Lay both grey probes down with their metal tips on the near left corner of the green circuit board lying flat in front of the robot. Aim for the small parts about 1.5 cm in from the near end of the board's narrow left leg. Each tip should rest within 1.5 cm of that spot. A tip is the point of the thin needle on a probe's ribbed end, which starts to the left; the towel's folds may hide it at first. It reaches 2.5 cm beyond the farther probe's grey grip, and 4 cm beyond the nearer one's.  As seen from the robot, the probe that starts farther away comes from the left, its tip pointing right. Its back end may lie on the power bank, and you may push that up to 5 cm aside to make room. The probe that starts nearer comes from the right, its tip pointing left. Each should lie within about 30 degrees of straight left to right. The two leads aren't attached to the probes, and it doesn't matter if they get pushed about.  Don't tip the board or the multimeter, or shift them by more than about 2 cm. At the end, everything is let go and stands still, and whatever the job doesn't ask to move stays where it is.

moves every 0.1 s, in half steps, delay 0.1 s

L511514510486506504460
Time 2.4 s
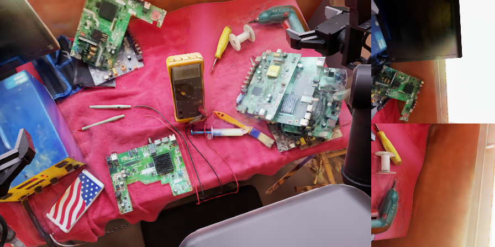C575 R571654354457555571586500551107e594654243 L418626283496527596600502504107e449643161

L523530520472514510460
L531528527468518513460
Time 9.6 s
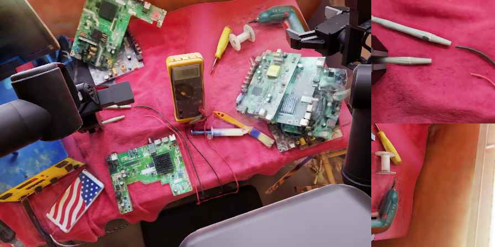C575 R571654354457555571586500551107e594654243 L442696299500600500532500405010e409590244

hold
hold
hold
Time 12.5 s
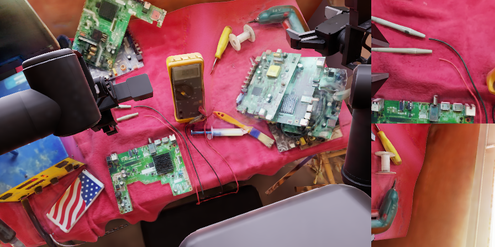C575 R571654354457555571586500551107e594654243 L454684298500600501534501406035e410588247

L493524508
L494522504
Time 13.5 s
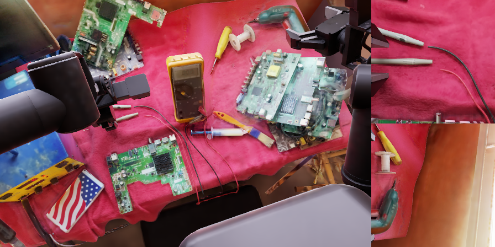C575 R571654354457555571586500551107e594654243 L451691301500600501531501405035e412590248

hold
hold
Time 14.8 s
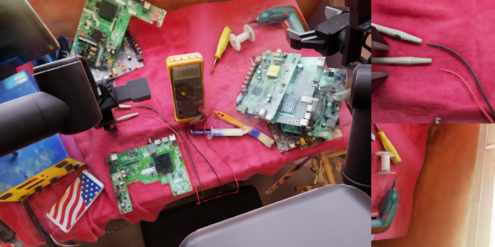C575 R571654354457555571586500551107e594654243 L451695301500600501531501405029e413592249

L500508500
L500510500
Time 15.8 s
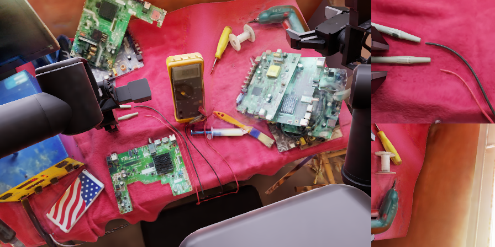C575 R571654354457555571586500551107e594654243 L452696301501600500531500405018e413593249

L497500501500500500483
L498502499500500500491
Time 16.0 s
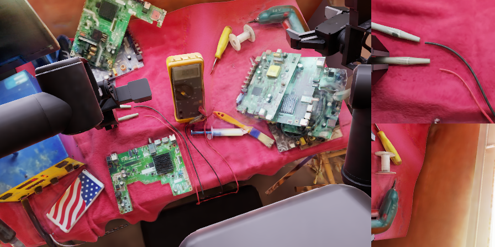C575 R571654354457555571586500551107e594654243 L452696301501600501531500405011e413593249

L498502499500500500491
L498500499500500500491
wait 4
L499474497
L501448496
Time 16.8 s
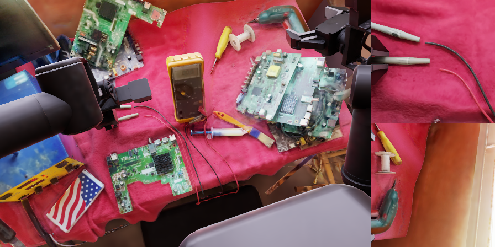C575 R571654354457555571586500551107e594654243 L451695301500600500531500405011e412592249

L522432471502496501491
L543432445502494501491
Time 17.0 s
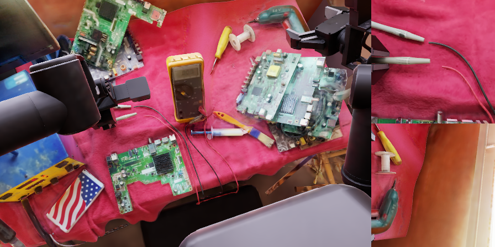C575 R571654354457555571586500551107e594654243 L452690299500600500532500405011e411590248

L552458437501494498491
L548484444
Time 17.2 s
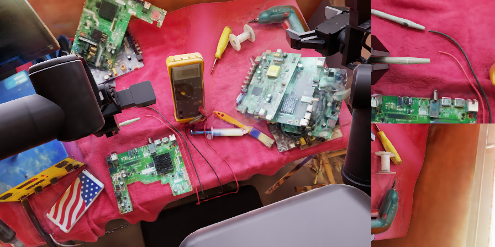C575 R571654354457555571586500551107e594654243 L456684293499600501534501406011e410590246

L545498439499494497491
L533498458
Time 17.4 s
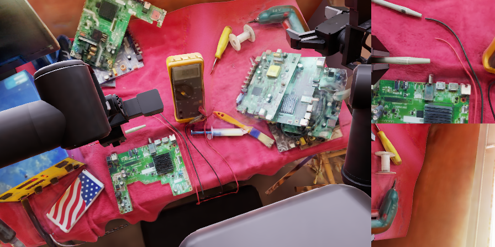C575 R571654354457555571586500551107e594654243 L460683287499600501536502407011e410592245

L535500459499496497491
L538498449498494499491e506532500
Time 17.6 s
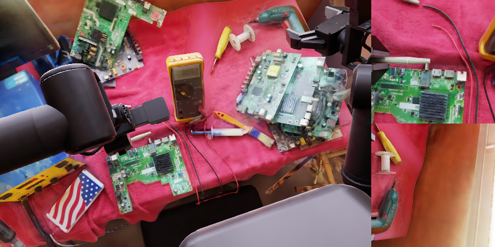C575 R571654354457555571586500551107e594654243 L463683282498600502539502408011e410597245

L548500438497496497491e510534501
L528498465
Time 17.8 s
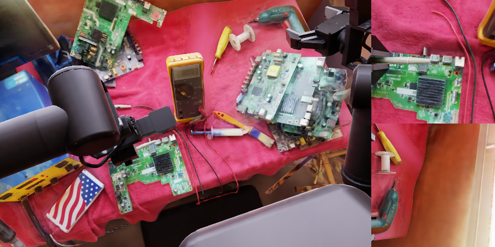C575 R571654354457555571586500551107e594654243 L467684277499600501540501408011e411600245

L529500461499496497491
L538498449501494498491
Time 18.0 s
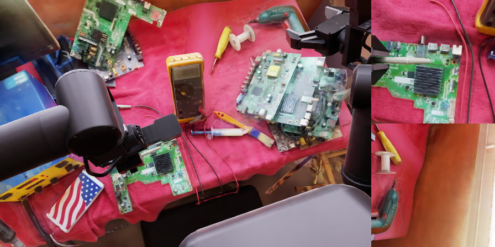C575 R571654354457555571586500551107e594654243 L471683272499600501542502409011e412603245

L543502438498494499491e505484516
L528502459e504466520
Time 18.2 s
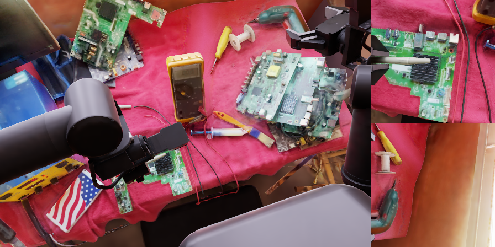C575 R571654354457555571586500551107e594654243 L476684265501600501544501410011e413603246

L519510462499498502491
L528518459
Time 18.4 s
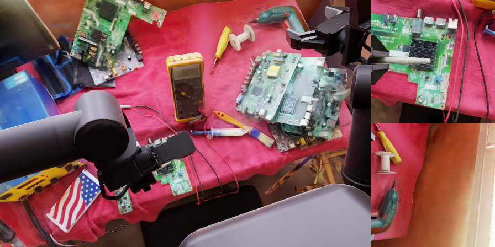C575 R571654354457555571586500551107e594654243 L477684263500600501545501411011e413601247

L531522449496498499491
L524516459e510502509
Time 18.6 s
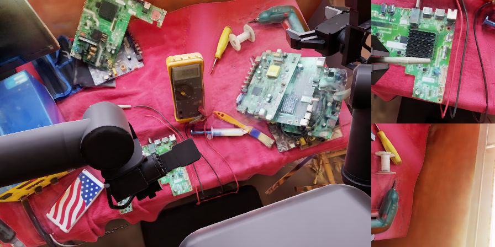C575 R571654354457555571586500551107e594654243 L480686259499600502546502411011e414602247

L514520475e506502506
L506522489
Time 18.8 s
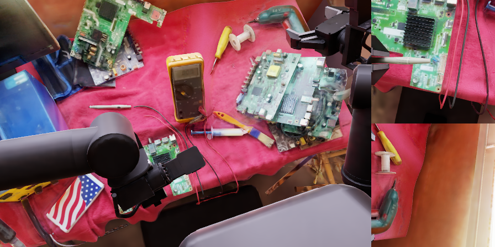C575 R571654354457555571586500551107e594654243 L482688256500600501547501411011e415603248

L504524493
L504520493
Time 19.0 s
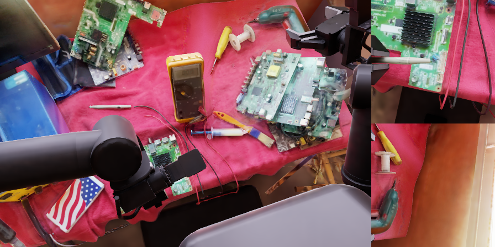C575 R571654354457555571586500551107e594654243 L482691255499600501546501411011e415604248

L506514494
L506510496
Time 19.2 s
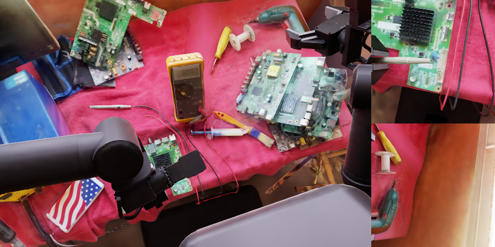C575 R571654354457555571586500551107e594654243 L482692255499600501546501411011e415605248

L503510497
L503510497
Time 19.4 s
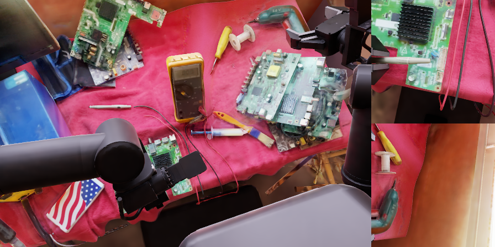C575 R571654354457555571586500551107e594654243 L483693255499600501546501411011e416606248

L503512497e503496505
L503512497e503496505
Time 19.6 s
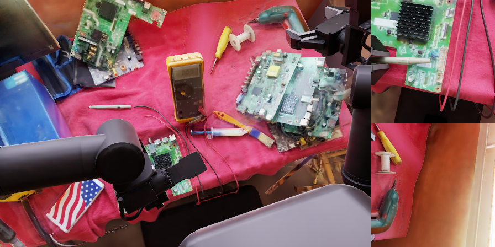C575 R571654354457555571586500551107e594654243 L483695254500600500546500411011e416606248

L500504500
hold
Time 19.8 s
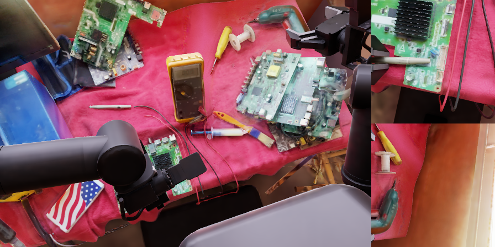C575 R571654354457555571586500551107e594654243 L483695254500600501546501411011e416606248

hold
hold
L502500501500498500514
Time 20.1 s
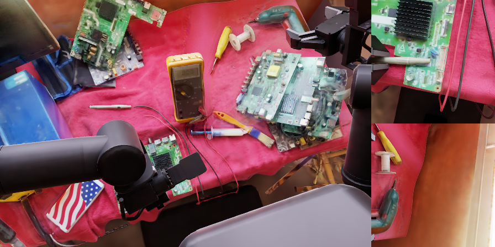C575 R571654354457555571586500551107e594654243 L483695254500600501546501411011e416606248

L500500500500498500513
L500500500500500500510
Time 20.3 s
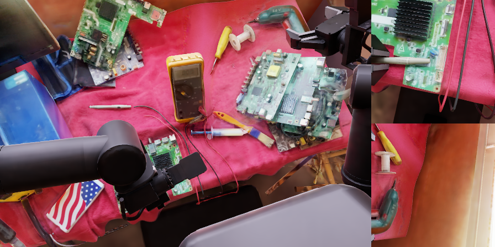C575 R571654354457555571586500551107e594654243 L483696254500600501547501412020e416606249

hold
hold
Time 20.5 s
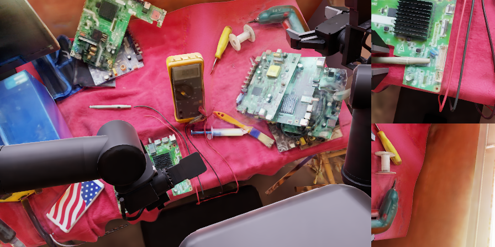C575 R571654354457555571586500551107e594654243 L483696254500600501547501412021e416606249

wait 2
L499478502
L499456502
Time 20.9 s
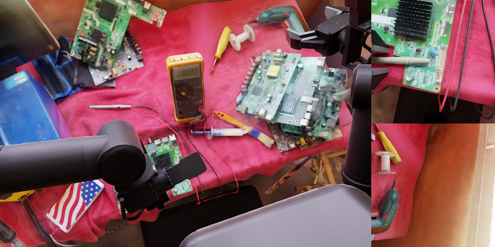C575 R571654354457555571586500551107e594654243 L483695254500600500547500412021e416605249

L485440527502504501500
L469434549502506501500
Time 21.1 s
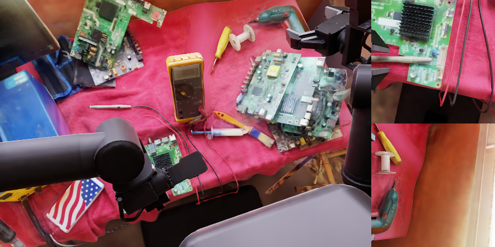C575 R571654354457555571586500551107e594654243 L482688255499600499545500411021e415601249

L462456565503510499513
L459482567503514499513
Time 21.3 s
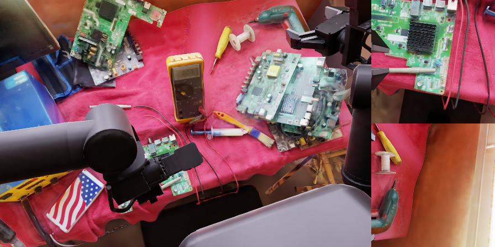C575 R571654354457555571586500551107e594654243 L479684259500600499543500410024e414598249

L461492561502514501509e492472498
L464496558500514500500e492462499
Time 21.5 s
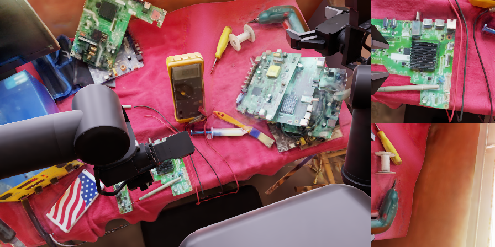C575 R571654354457555571586500551107e594654243 L475683266500600500538500407033e413596248

L459496560502516501500
L461498555502516501500
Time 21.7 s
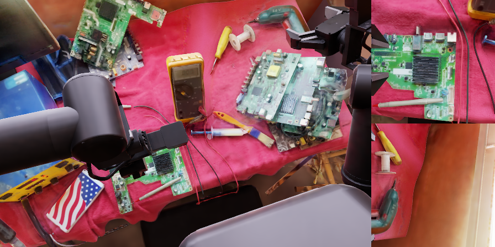C575 R571654354457555571586500551107e594654243 L470683274500600500531500405034e412591248

L462498553500516500500
L457498555499516502500
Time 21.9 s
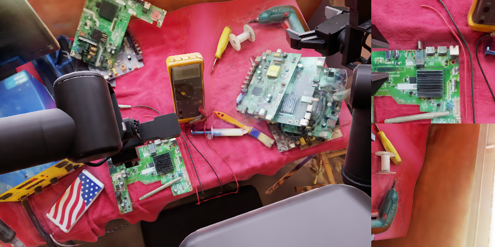C575 R571654354457555571586500551107e594654243 L468682279501600500526500403034e411588248

L454500557501514503500
L457500555501514503500
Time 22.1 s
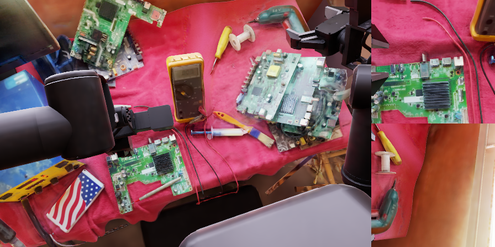C575 R571654354457555571586500551107e594654243 L464682285501600500520500402034e411584248

L454500557499514502500
L456500557499514502500
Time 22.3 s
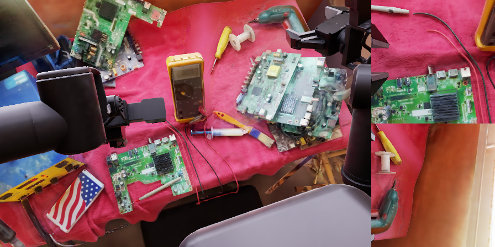C575 R571654354457555571586500551107e594654243 L459682292501600500513500401034e411580248

L456504557501514503500
L459508556502514501500
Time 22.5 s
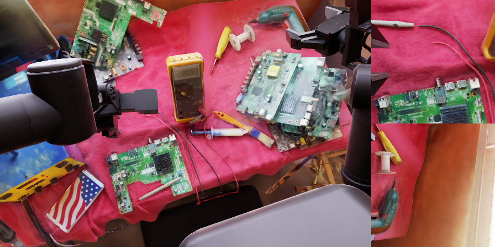C575 R571654354457555571586500551107e594654243 L455682298500600500507500400034e412578248

L460508550500512500500
L472506533499506502500
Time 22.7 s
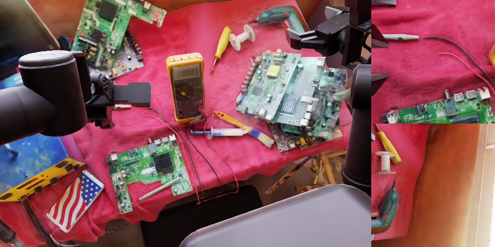C575 R571654354457555571586500551107e594654243 L451683303501600500502500400034e412577249

L484516524
L491524520
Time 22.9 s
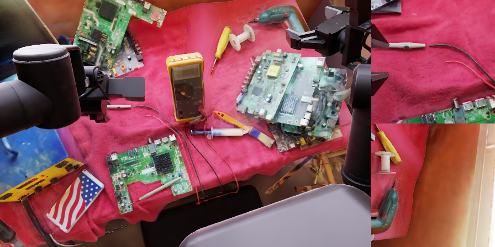C575 R571654354457555571586500551107e594654243 L449684306500600501502501400034e413578250

L491526514e504526506
L492522510e501524503
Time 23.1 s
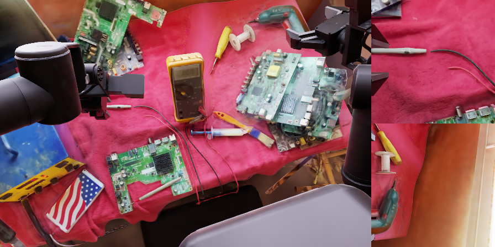C575 R571654354457555571586500551107e594654243 L448686308499600501502501400034e414579251

L497518510
L497514510
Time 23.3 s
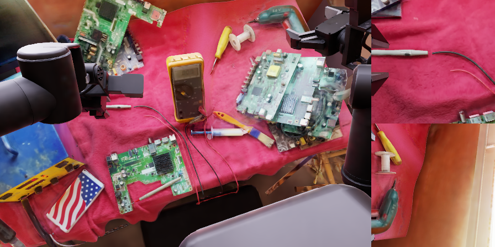C575 R571654354457555571586500551107e594654243 L447688309499600501502501400034e414581251

L499510508
L500510506
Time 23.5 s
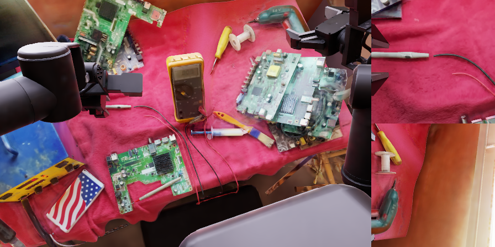C575 R571654354457555571586500551107e594654243 L447689310499600501502501400034e414582252

L498510506
L498510506
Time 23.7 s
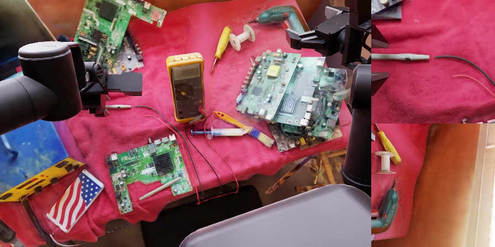C575 R571654354457555571586500551107e594654243 L446690310499600501502501400034e415583252

L498508506
L501506503
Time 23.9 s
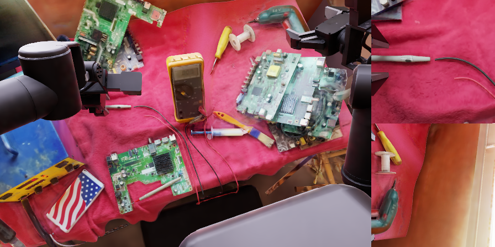C575 R571654354457555571586500551107e594654243 L446691311499600501502501400034e415583253

hold
hold
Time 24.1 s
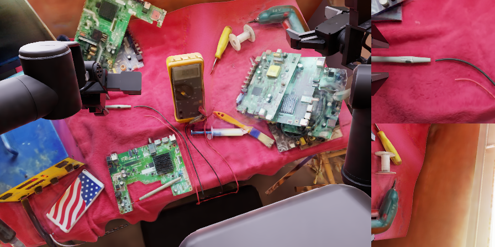C575 R571654354457555571586500551107e594654243 L446691311499600501502501400034e415583253

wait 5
L499508502500502500494
L501516504500502500494
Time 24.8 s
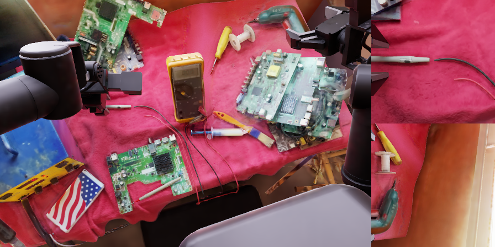C575 R571654354457555571586500551107e594654243 L446692312500600501501501400033e415584253

L500520500
L498520499
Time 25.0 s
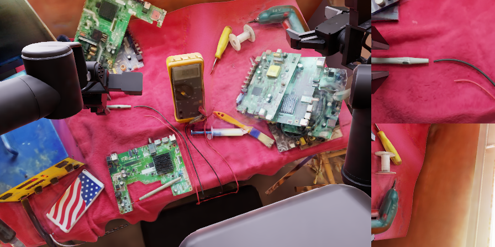C575 R571654354457555571586500551107e594654243 L446694312500600500501500400029e416585254

L498516499
L500512500
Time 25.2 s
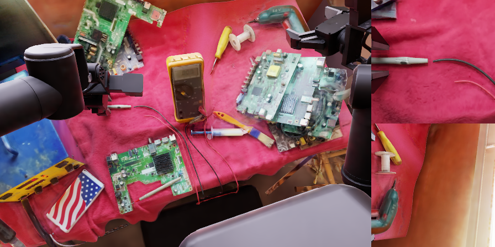C575 R571654354457555571586500551107e594654243 L446695312500600500501500400029e416586254

L500506500500500500472
L498502499500500500472
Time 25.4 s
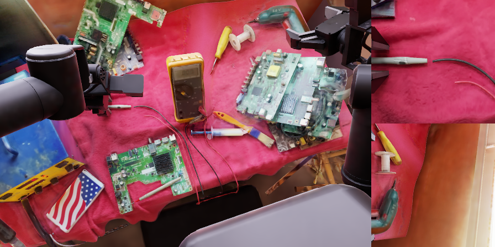C575 R571654354457555571586500551107e594654243 L446696312500600500501500400023e416586254

L498502499500500500483
L498500499500500500491
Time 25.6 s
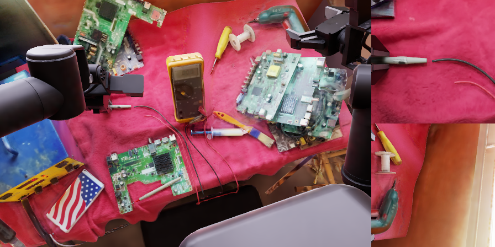C575 R571654354457555571586500551107e594654243 L446696312500600500501500400011e416587254

L498500499500500500491
L498500499500500500491
L500484500500494500491
L504466499500486500491
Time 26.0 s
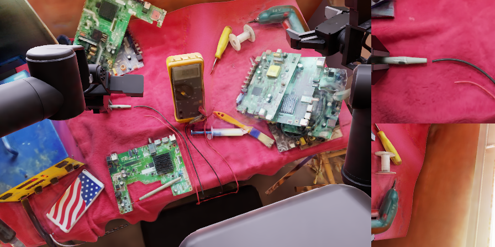C575 R571654354457555571586500551107e594654243 L446695311500600500502500400011e416586254

L508456502500474500491
L508456502503466499491
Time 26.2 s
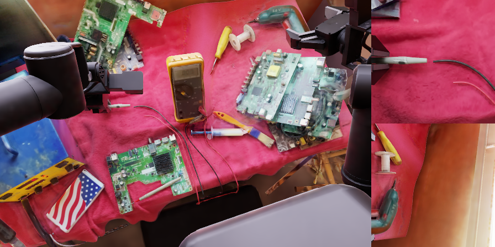C575 R571654354457555571586500551107e594654243 L447691311499600499512499401011e416585253

L509458499503464499491
L509460492500464500491
